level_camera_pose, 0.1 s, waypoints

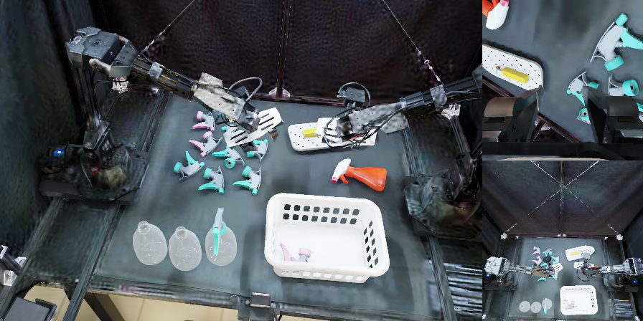R 267 773 764, 3 82 57, -97 -10 20, 45. L 61 758 738, 34 85 40, -88 44 -19, 44. Camera 900, 0 75 66, 100 0 0
R567693441503582557403490520045 L515690434534585540412544481044

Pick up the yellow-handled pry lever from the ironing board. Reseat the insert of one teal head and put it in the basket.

R563694460552577537444498583044 L490697434505598521442519421044
